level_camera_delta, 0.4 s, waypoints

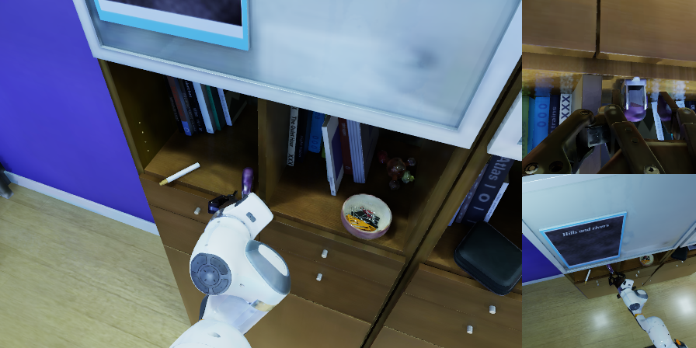R -41 729 582, 12 51 85, -99 0 14, 39. Camera 756, 0 74 67, 100 0 0

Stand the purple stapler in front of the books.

R499509512501500500499
